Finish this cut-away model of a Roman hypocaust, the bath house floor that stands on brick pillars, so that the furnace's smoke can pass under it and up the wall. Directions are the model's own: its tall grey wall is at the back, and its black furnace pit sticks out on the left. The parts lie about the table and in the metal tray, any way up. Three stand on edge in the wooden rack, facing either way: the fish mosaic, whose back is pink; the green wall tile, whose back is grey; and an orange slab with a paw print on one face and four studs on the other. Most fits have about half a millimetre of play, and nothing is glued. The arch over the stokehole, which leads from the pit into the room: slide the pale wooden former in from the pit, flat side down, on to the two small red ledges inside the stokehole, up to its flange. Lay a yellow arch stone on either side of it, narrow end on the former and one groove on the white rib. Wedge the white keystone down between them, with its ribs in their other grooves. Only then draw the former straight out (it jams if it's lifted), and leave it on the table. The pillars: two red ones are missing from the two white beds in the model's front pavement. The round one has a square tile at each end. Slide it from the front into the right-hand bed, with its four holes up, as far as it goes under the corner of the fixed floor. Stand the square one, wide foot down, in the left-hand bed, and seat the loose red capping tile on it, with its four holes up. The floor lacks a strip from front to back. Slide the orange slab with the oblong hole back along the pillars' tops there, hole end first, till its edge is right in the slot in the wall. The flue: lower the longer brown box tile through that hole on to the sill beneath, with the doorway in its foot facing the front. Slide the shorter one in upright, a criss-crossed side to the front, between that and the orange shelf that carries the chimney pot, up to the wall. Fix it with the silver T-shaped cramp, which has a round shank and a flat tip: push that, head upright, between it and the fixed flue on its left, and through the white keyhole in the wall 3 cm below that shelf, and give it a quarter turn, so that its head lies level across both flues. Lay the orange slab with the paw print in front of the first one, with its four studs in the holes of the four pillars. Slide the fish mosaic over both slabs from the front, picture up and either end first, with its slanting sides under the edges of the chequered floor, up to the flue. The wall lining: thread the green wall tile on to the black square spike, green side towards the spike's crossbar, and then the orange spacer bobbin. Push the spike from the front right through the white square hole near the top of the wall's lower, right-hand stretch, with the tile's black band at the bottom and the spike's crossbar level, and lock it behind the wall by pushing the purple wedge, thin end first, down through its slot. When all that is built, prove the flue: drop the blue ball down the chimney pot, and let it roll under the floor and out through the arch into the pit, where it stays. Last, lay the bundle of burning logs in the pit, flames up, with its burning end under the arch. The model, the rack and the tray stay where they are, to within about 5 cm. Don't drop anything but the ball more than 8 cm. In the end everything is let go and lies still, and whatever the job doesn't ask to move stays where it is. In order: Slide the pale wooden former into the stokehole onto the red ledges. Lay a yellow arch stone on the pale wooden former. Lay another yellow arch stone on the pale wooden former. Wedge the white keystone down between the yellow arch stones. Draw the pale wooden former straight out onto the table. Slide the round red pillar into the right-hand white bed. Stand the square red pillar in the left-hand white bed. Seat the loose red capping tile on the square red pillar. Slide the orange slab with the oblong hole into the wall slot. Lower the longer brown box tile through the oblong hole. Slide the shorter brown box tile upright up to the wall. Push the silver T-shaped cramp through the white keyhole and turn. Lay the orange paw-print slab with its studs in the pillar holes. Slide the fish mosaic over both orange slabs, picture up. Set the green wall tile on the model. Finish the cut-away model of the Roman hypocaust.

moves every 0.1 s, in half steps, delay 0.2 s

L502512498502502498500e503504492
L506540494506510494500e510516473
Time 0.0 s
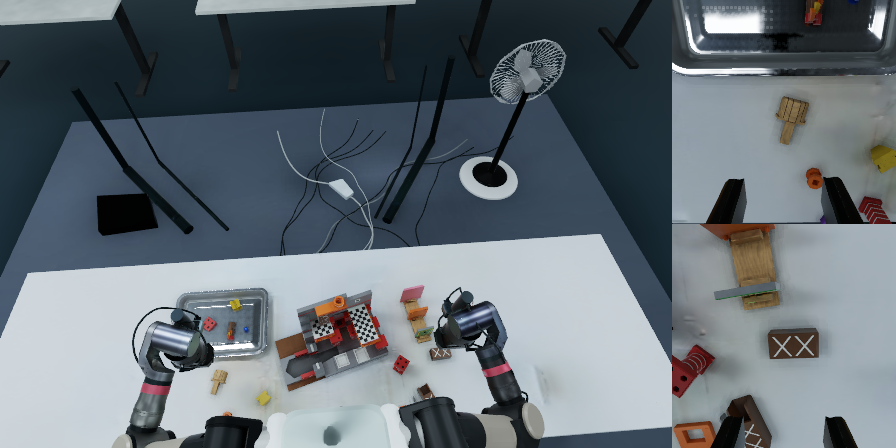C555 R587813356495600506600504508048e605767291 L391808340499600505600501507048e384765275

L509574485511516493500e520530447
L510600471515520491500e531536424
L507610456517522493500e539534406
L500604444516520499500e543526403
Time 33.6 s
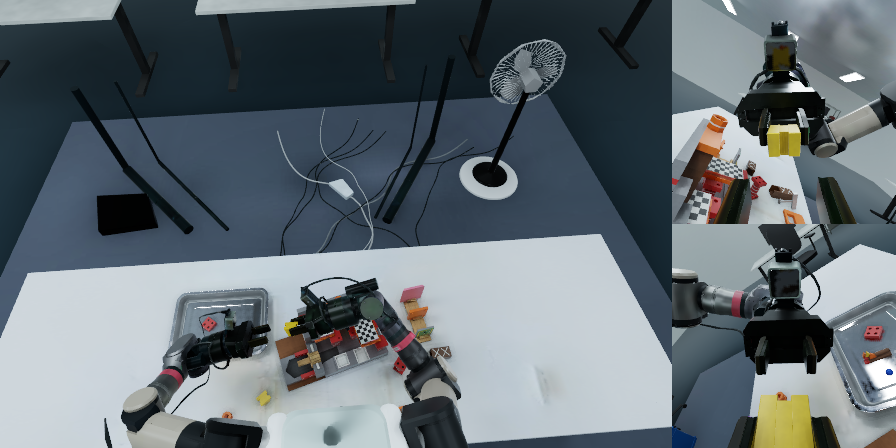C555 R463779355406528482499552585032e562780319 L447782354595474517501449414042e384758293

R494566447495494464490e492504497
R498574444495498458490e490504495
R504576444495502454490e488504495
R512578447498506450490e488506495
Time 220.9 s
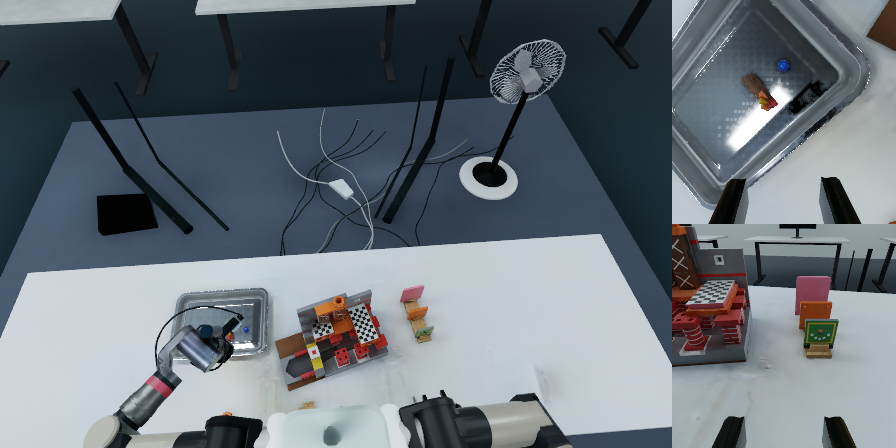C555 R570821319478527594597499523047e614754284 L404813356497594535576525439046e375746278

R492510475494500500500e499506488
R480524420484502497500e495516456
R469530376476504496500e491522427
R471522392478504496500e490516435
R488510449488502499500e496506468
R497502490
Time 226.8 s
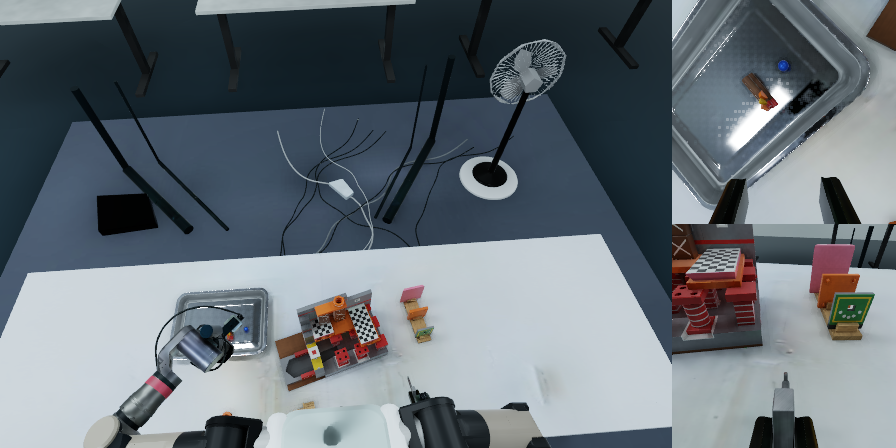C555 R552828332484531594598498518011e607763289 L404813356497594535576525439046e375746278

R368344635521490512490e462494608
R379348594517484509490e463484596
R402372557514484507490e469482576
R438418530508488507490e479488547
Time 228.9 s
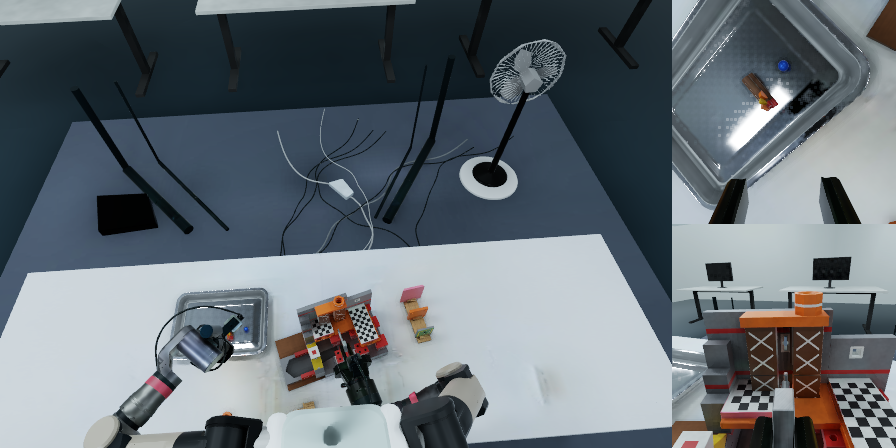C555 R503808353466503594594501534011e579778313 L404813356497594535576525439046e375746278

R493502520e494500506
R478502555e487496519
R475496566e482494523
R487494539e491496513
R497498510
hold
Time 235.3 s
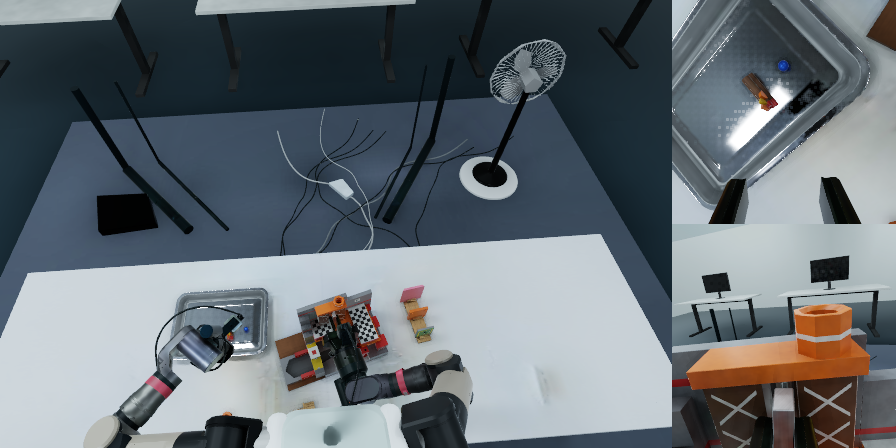C555 R494808377467500594594510533011e572777320 L404813356497594535576525439046e375746278

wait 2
R500500500498500506490
R498500500497500514490
R498500500495500518490
R500500500495500518490
R500500498492500522490
R500500500490498525490
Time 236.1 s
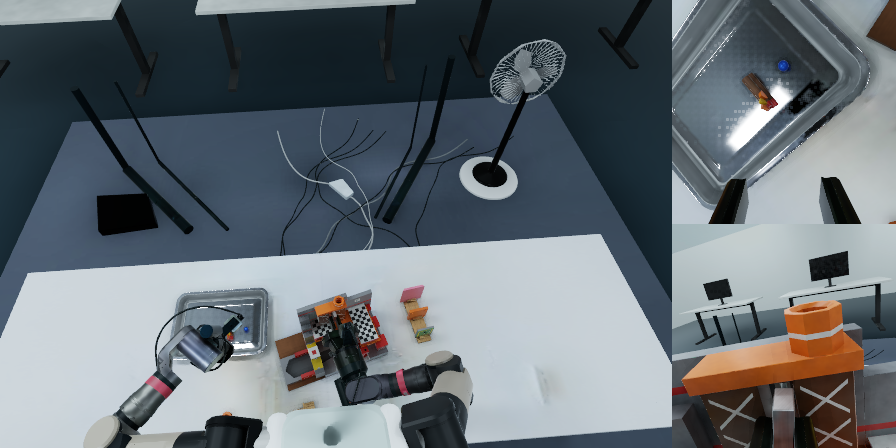C555 R494808377467500594592521532011e572777320 L404813356497594535576525439046e375746278

R498500500490498529490
R498500500490498529490
R498500500490498529490
R498500500488498527490
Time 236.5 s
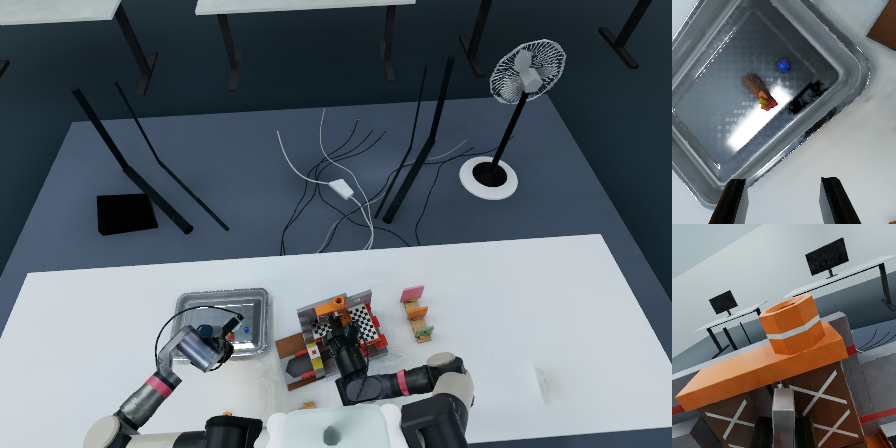C555 R494808377466500594585542531011e573777319 L404813356497594535576525439046e375746278

R498500500488498527490
R498500498488498527490
R498498498488496527490
R498498498488496527490
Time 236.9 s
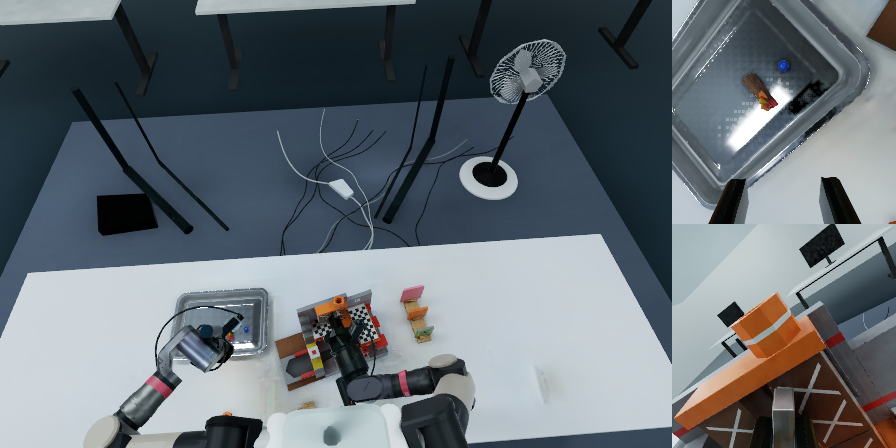C555 R494808378465501594574561527011e574778318 L404813356497594535576525439046e375746278

R498500498490498529490
R498500498490498533490
R496500498488498533490
R496500498488500533490
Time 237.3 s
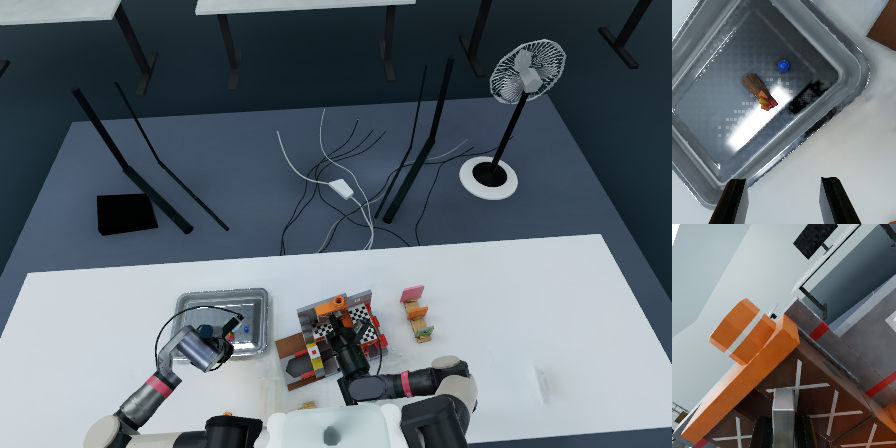C555 R495808378464500593558578522011e575778317 L404813356497594535576525439046e375746278

R496500498488500533490
R496500498488498533490
R496500498490498533490
R496500498490498531490
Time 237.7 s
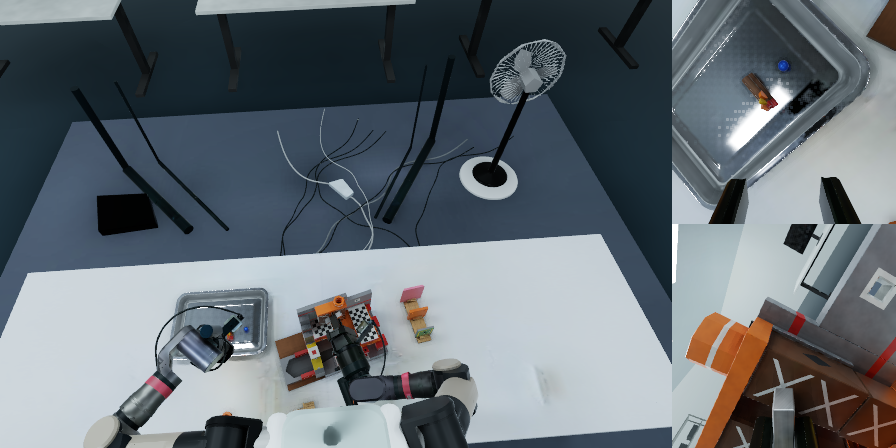C555 R495809378464500593537592514011e575779315 L404813356497594535576525439046e375746278

R496500498488500531490
R496500498488498533490
R496500498488498533490
R496500498490498533490
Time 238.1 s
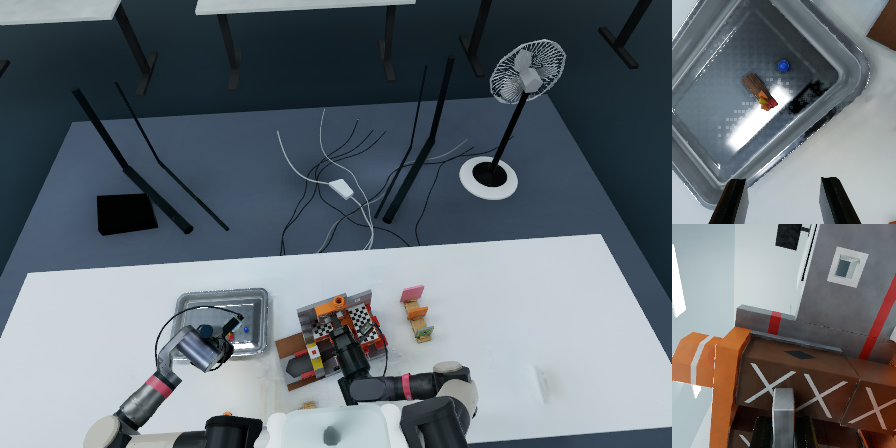C555 R495809378463499593514599506011e575780314 L404813356497594535576525439046e375746278

R496498498495500520490
R496498498
R496498498
R496498498
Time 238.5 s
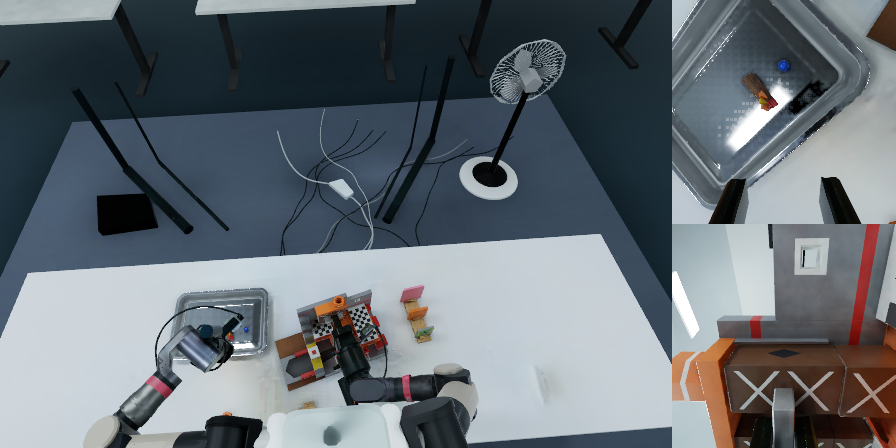C555 R495809378463498593500600502011e575780313 L404813356497594535576525439046e375746278

R496498498
R496498498
R496498498
R496498498
R498498498500500500514
R500500498500500500513
R500502500500500500511
R504504502
R504502502
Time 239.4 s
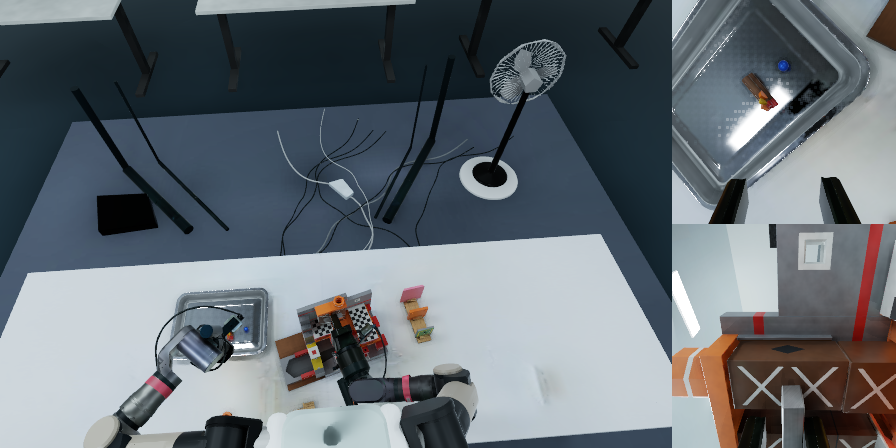C555 R494809377463498593499600502023e575781313 L404813356497594535576525439046e375746278

R502502500
hold
hold
R504502502
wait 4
R505500488
R510500477
R508502476
R508500478
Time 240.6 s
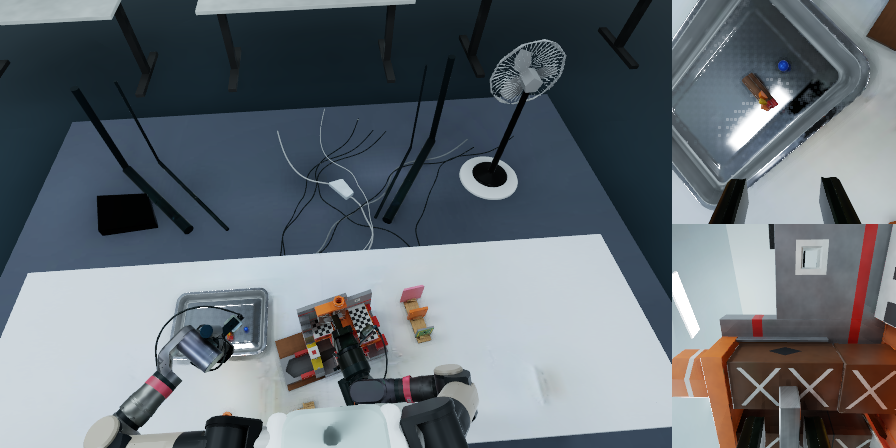C555 R496809375463498593500600502023e576781312 L404813356497594535576525439046e375746278

R508500474
R510500471
R510500473
R505460484
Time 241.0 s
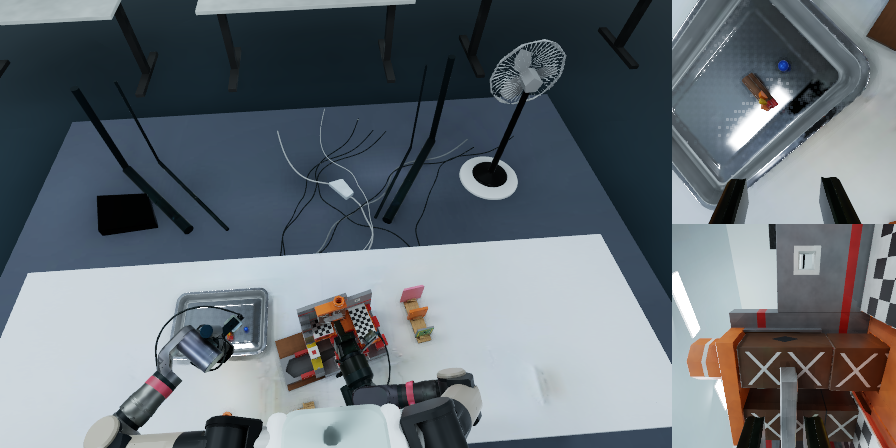C555 R498809371463498593500600502023e578780310 L404813356497594535576525439046e375746278

R500420494
R500398502
R500400502
R498398502
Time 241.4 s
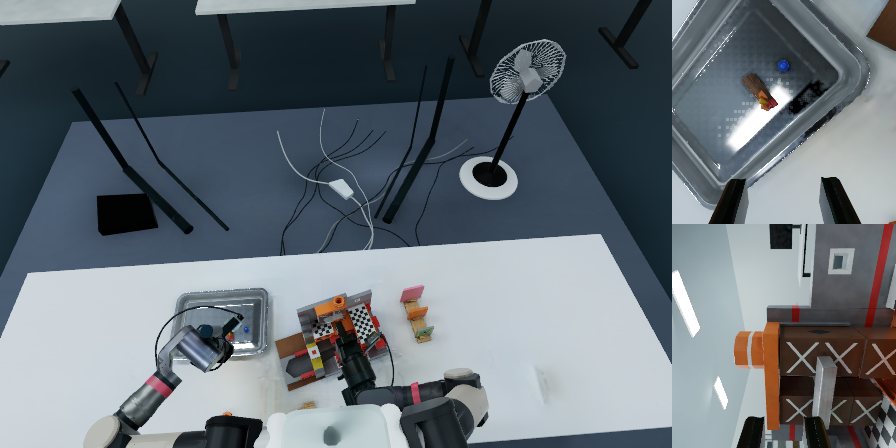C555 R498797368463499593501600501023e583778310 L404813356497594535576525439046e375746278

R498398502
R500398502
R500398502
R498436502
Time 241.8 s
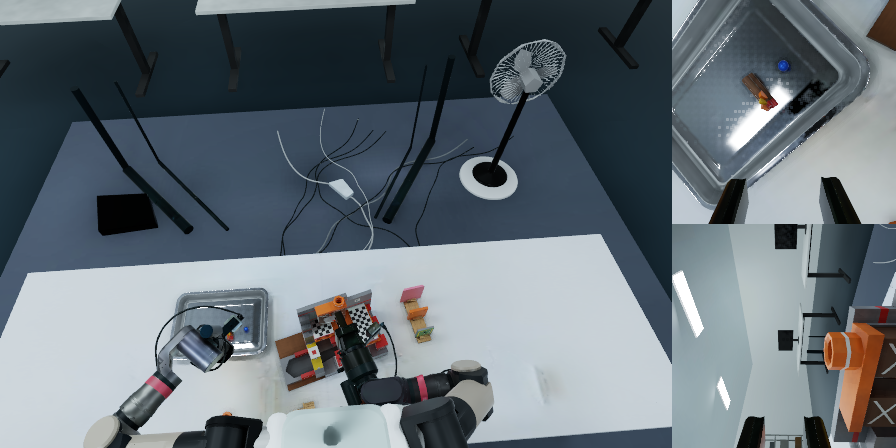C555 R498777369464499593501600501023e585774314 L404813356497594535576525439046e375746278

R498476500
hold
hold
hold
